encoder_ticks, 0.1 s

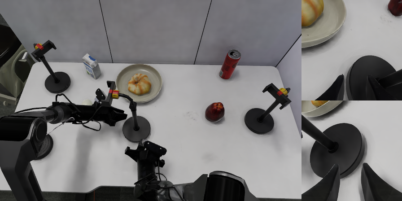R joints 75 121 -58 93 -51 -10, 266 34 56, 83 9 -55, -18 -89 -42, 22. L joints -1 118 -57 94 -52 -69, 385 130 59, 27 -79 -55, -73 -54 41, 23. Camera -9 -4 846, 51 2 -86, 4 -100 -1
2896,3429,1385,3106,1473,1936,22,2041,3388,1398,3117,1455,1262,23

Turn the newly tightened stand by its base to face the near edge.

2897,3427,1386,3105,1475,1933,22,2041,3390,1395,3118,1460,1258,22
